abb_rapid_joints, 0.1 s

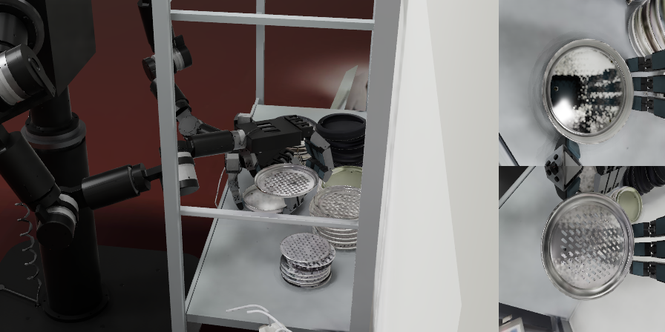R joints 113 -82 -87 -83 43 28 -48, 534 -99 221, -1 0 -100, -99 11 1, 95, tips -105 -39 145, -148 -158 133, -125 -181 132, -97 -198 125. L joints -94 -72 -56 67 -65 27 -127, 468 73 17, -6 1 -100, 97 23 -6, 93, tips -109 41 144, -147 158 132, -122 179 132, -93 194 126. Camera 724 -1756 1183, -13 86 -49, 99 15 0
T_ROB_R: MoveAbsJ [112.8,-81.8,-86.8,-83.0,43.5,28.2,-48.5], vmax, fine, tool0;
T_ROB_R: g_MoveTo 94.6;
T_ROB_R: Set_thumb [-105.4,-39.1,145.1];
T_ROB_R: Set_index [-147.6,-157.7,133.0];
T_ROB_R: Set_middle [-124.7,-181.2,131.8];
T_ROB_R: Set_ring [-97.0,-197.9,125.3];
T_ROB_L: MoveAbsJ [-93.5,-71.9,-56.2,67.2,-65.4,27.1,-127.2], vmax, fine, tool0;
T_ROB_L: g_MoveTo 93.5;
T_ROB_L: Set_thumb [-109.1,41.4,144.3];
T_ROB_L: Set_index [-146.6,158.0,132.5];
T_ROB_L: Set_middle [-121.9,179.4,132.3];
T_ROB_L: Set_ring [-93.0,194.1,126.0];

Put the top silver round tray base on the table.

T_ROB_R: MoveAbsJ [113.1,-81.7,-86.9,-83.0,43.3,27.9,-48.7], vmax, fine, tool0;
T_ROB_R: g_MoveTo 92.9;
T_ROB_R: Set_thumb [-104.9,-38.3,145.4];
T_ROB_R: Set_index [-148.1,-158.2,132.7];
T_ROB_R: Set_middle [-124.8,-181.3,131.8];
T_ROB_R: Set_ring [-96.8,-197.7,125.2];
T_ROB_L: MoveAbsJ [-93.5,-71.9,-56.2,67.2,-65.3,27.2,-127.4], vmax, fine, tool0;
T_ROB_L: g_MoveTo 92.2;
T_ROB_L: Set_thumb [-109.6,41.5,144.2];
T_ROB_L: Set_index [-146.3,157.7,132.8];
T_ROB_L: Set_middle [-121.6,179.2,132.9];
T_ROB_L: Set_ring [-92.5,193.5,126.5];
